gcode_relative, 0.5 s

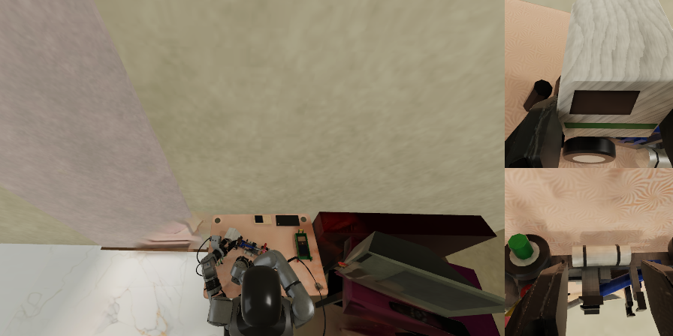R 233 65 60, 48 -16 -86, 38 93 4, 46. L 326 149 77, 77 -54 -34, -32 -79 53, 56. Camera -55 50 1145, 64 0 -77, 2 -100 2

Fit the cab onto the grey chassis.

T1 G91 G1 X-24.4 Y15.3 Z9.4 A13.3 B14.9 C-0.1 S45.1
T2 G91 G1 X-0.3 Y0.0 Z0.0 A0.0 B0.0 C0.0 S15.3
